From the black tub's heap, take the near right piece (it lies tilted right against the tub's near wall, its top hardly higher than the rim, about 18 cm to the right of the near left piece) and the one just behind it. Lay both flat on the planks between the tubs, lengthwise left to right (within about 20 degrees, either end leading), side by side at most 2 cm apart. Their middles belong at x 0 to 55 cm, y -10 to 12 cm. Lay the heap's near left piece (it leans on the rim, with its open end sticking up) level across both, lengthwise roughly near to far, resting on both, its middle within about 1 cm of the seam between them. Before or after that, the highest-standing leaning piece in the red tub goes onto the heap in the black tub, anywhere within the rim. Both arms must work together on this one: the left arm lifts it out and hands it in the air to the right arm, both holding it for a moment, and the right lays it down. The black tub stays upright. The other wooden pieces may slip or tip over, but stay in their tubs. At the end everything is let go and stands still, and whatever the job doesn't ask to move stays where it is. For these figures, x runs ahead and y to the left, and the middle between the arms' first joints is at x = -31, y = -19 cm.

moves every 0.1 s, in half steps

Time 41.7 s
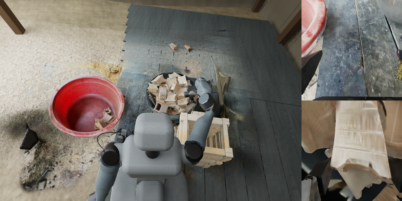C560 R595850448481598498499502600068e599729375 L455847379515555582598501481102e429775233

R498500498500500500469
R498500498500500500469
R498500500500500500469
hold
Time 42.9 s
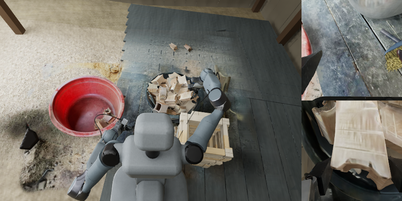C560 R595817446477597497500503600068e607707368 L462830390539567563583503444102e398775260

R408402468497500518490 L519430549493538510495
R394416466497500518490 L517432547493536510495e335360692
R383442461497500518490 L509440546491538515495
R375462462497502518490 L513440545491538513500
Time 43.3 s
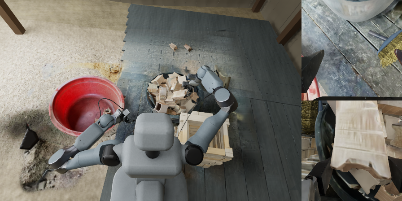C560 R574803440466594495501505600068e611696363 L467816398551573545564503424097e373755294

R369480458497500518490e497472490 L511440549491536511500e467394642
R369490460497500516490e492480496 L511438549491536511500e484400633
R371494458497500514490 L511432551489540513500e500402634
R369494458497500516490 L512420557489544515500e513396643
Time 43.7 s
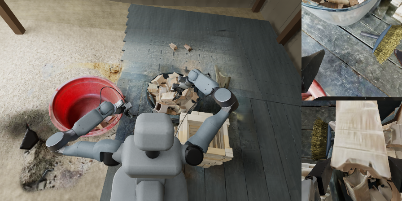C560 R549802432455589494502508600068e610694362 L472808404556578530547500412096e370741316

R367490458497500516490 L508412566487550517500e527402653
R369492458497500516490 L506402572485554519500e542410660
R369496456497500516490 L501398578487550519495e555414653
R369498456495500516490 L499406576491542517495e562422632
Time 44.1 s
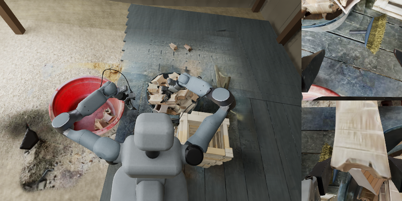C560 R522801425445583494503510599068e607695364 L476792413554584502515493401094e377729341

R379496459495500516490 L500434562495528510495
R390496465497500514490 L502462540492520506500
R420496473499500510490 L504472528494514504500
R443496477498498506490 L501478522498510504500e528452530
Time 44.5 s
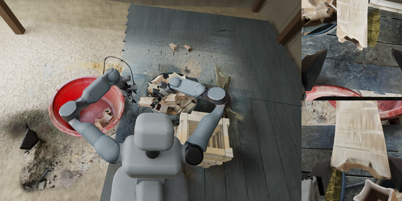C560 R504801419439579492502511599068e604697368 L477784419550586491501490401091e385721354

R473496492 L499490512e515462515
R488496497 L495498508
R498496500 L498502502
R498496500
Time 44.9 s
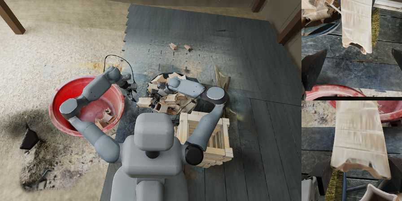C560 R501801418438578492502512599068e602697369 L477783421549587490499489401091e387717356

R498496502
R498496502
R498496500
R498496500
R498496502
R498496502
R498496500
R498496500
R498496502
R498496502
R498496500
R498496500
R498496502
R498496502
R498496500
R498496500
R498496502
R498496502
R498496500
R498496500
R498496502
R498496502 L514524499506500498500
R498496500 L530550496510500495500
R498496500 L539566486506500496500
R498496502 L543566485
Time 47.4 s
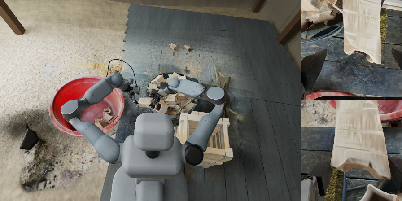C560 R501801418438578492502512599068e602697369 L483793421551586496500495400091e387721356

R498496502 L537554490e511510513
R498496500 L529542490e513502513
R498496500 L512524495500502500460
R498496502 L506508496500502498460
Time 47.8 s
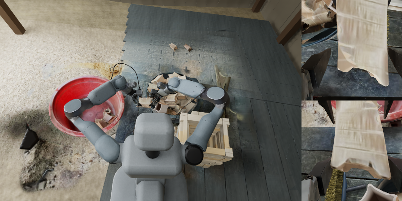C560 R501801418438578492502512599068e602697369 L488800420551586495499495400071e389722358

R498496502 L502502498500500500460
R496496500 L500500500500500500474
R496496498 L500500500500500500475
R496494498 L500500500500500500475
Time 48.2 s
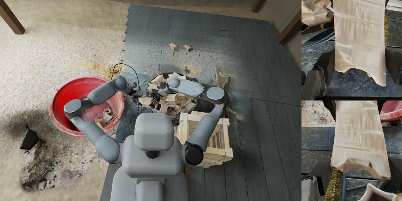C560 R501801418438578492502512599068e602697369 L488800420551586495498495400061e389723358

R496494500 L500500500500500500475
R496496500
R496496500
R496494500
R496494498
R496496498
R496496500
R496494500
R496494500
R496494500
R496496500
R496496500
R496496498
R496496498
R496496500
R496496500
R496494500
R496496498
R496496498
R496496500
R496496500
R496494500500500502524
R496494498500500502524
R498496500500500502520
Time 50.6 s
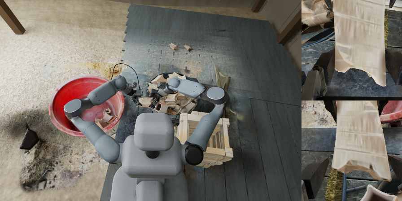C560 R501800418438578492502512599086e603697368 L488800420551586495498495400061e388723358

R500498500500500500507
R518476503 L488526495
R536454506 L475552489
R571438518 L456592477496498500490
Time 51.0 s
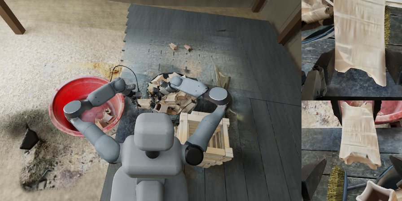C560 R504796418438578491501512599090e605695366 L486805419551586495498496400061e388724357

R593438520502498496500 L448612469494500500490
R616468533501496490500 L440624464492500502490
R625498538501494488500 L440622470494498502490
R635520540499494486500 L442622471494498502490
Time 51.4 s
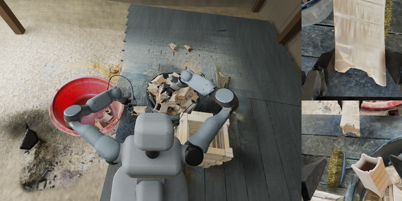C560 R529789422444582487496513599090e610692361 L474831413551586492498492400061e385733352

R635522542499492486500 L440624468494498502490
R633524542499492486500 L444624471494500502490
R633526542499494486500 L446626473494500502490
R633528542499494486500 L459632480494498502490e520570501
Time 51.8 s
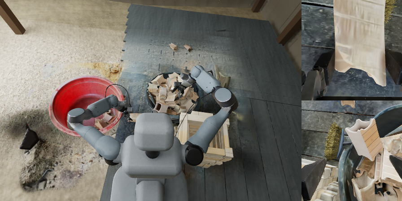C560 R555794429452586482490515598090e610695363 L464857408549586489498489401061e386742352

R635530540501492484500 L467634482494498502490e528578504
R626550536501492482496 L483626491494498500490
R614568533499490482500 L490618501
R587600519497490484500 L492588502
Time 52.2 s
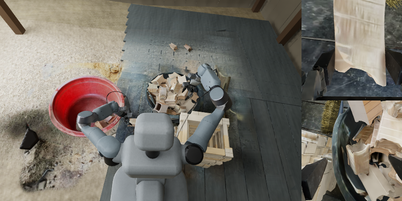C560 R576803435463590479484516597088e606702368 L462879406550586487497487401061e393755355

R565618514499492484500 L490562497496498502490
R542622503499492484500e458564537 L492528502
R528616500499492486500e456562533 L498508502
R522584499497494490500
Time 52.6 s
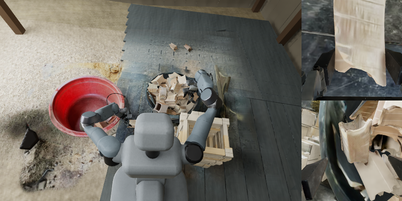C560 R585826436474594476479518596087e599715375 L460887406549586487498485401061e397759356

R518560499498496494500
R510526505
R504508502
hold
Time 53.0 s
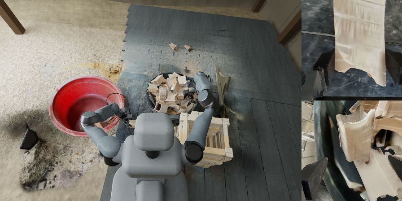C560 R587834436476594475478520595087e596722377 L460887406549586486498485401061e397759356

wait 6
R494520492502502498500 L498518500506498496490
R487542483502504496500 L498536500509496491490
R480560469 L494544494508496494490
R480568469498500498500 L494538500506496498490
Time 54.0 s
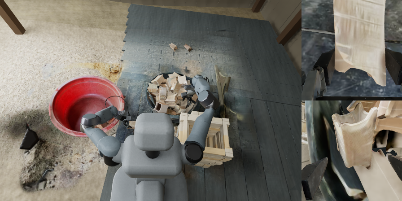C560 R585842434478595477481519596087e596722376 L460893405553585491500490400061e398763354

R482572471 L502528504
R482568475 L502524504
R487552481 L498514504
R491542485 L498504504
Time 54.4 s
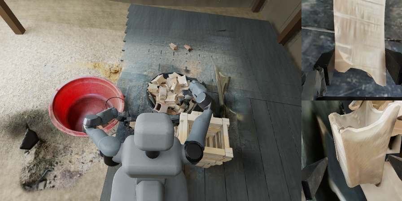C560 R582854430478595476480519596087e595727377 L460897405553584492500491400061e400766354

R496524494498500500460e484510507 L498500504
R498512496498500500460e484504507 L500500504
R504504498500500498460 L500500504
R505504492498500498467 L498500504
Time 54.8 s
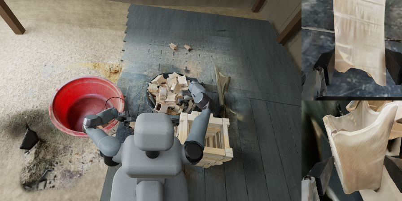C560 R581855430478595477481519596070e593728378 L460897405553584492500491400061e400766354

R505504492498500498467 L498500504
R504504492498500498467 L500500504
R504506492 L500500504
R504506492 L500500504
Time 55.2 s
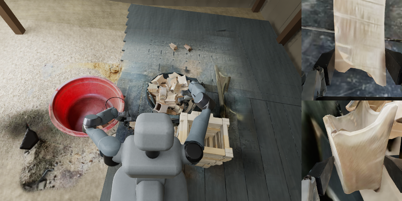C560 R581855430478595477481519596069e593728378 L460897405553584492500491400061e400766354

R504504492 L500500504
R504504492 L500500504
R504506492
R504506492
R504504492
R504504492
R504506492
R504506492
R504504492
R504504492
R504506492
R504506492
R504504492
R504504492
R504506492
R504506492
R504504492
R504504492
R504506492
R508486498 L500500500500500500522
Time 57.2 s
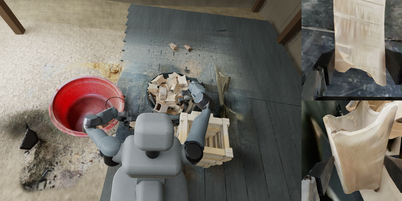C560 R581855430478595477481519596069e593727378 L460897406553584493500491400062e400766354

R512466501 L500498500500500500522
R519438511498500500468 L500498500500500500518
R517422519500500500470 L498500500500500500506
R514412527502500500470 L482476501
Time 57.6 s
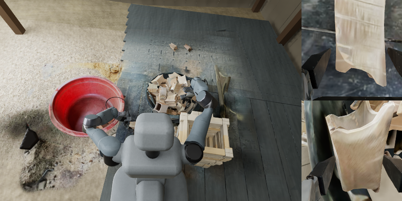C560 R585845431479595475481521596066e595722377 L461896406553584493500491400081e400765354

R509410523502502502470 L468452504
R497404512502506502490 L458422509504502500500
R486396505502508502490 L462404508508506500500
R470392496500510504490 L491388511524514501500
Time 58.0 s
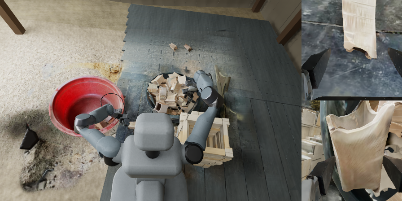C560 R585823434477595478485519597066e598707374 L452880409552585497498497400081e389754349

R465394488500512504490 L521382513540522502500
R447402487502514504490e504412470 L550380505546526499500e440448436
R431408488502516506490e496416472 L558386500546528501500e452460437
R413436485500514504490 L560386502546528501505
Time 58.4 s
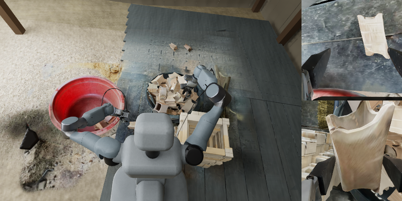C560 R574804433472594482497518598066e599691368 L458858412550585517480530407082e377743337

R399458488500514504490 L558386504548526501505
R385478489500512504490 L553384507548526501506
R383488493500510504490 L552388503548528501500
R383494491500510504490 L551386509548526501500
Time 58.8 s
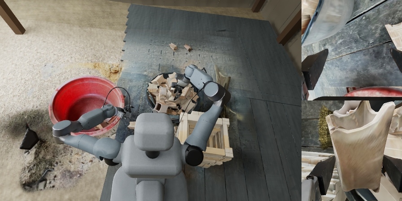C560 R552800432469594486507517598066e595685367 L467835415553576537463560429088e372736328

R383496493500512504490 L548390505546526501500
R383494493500512504490 L549388507548526501500e485490459
R383496493502510502490 L547390507548526503500e488494463
R385496493502510502490 L546392505548524503505
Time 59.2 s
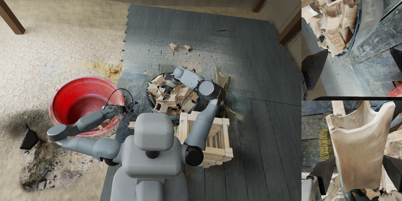C560 R529800431466594490516516597066e588683370 L476812418560561551451579463088e369733321

R385494491500512504490 L547392507548524503505
R399496492500510504490 L541400508544524501505
R411500491500508504490 L537406508540522502500
R436500494500506502490 L522434507528514502500
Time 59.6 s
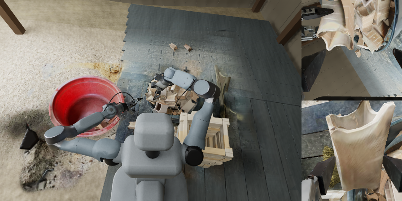C560 R511799430464593494523515596066e582683372 L484792420568545558446584497093e369732319

R454500495 L518452503520510501500
R476500497 L506478502510506501500
R488500499 L500494498
R496498500
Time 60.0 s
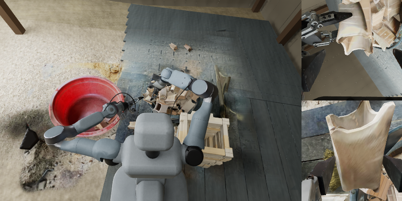C560 R507799430464593494524515596066e579683373 L486787421570542558446584505093e369731319

R496498500
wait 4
L512498501490490503500
L526494502480480507500
L553500513486486505500
L560514530492494502500
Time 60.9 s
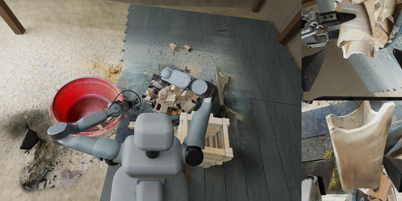C560 R506799430464593494524515596066e579683373 L491787422562549561443582492093e371733325

L548532539494496500500
L539532542
L528532532
L521528523
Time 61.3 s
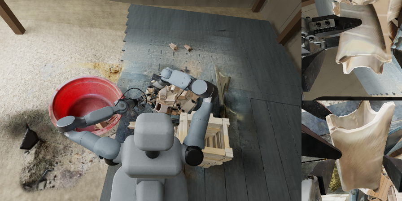C560 R506799430464593494524515596066e579683373 L500793430561551561443582489093e377738338

L509518513500500500460
L504510506498500500460
L500506502498500500460
L504502500500500500464
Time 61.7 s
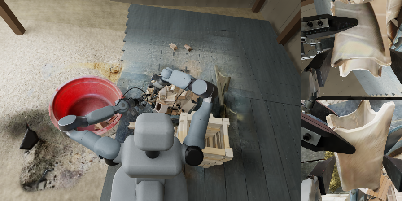C560 R507799430464593494524515596066e579683373 L500795432561551561443581489072e378739340

L504502500500500500464
L504502500500500500464
hold
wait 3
R498500498500502502530
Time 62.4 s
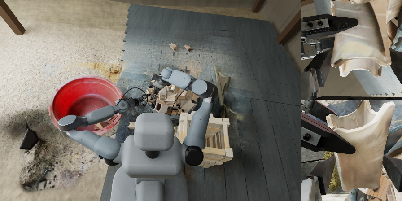C560 R507799430464593494524515596067e579683373 L500795432561551561443581489072e378739340

R498500498500502502530
R500500498500500500526
R504500502500500498509
R514476503
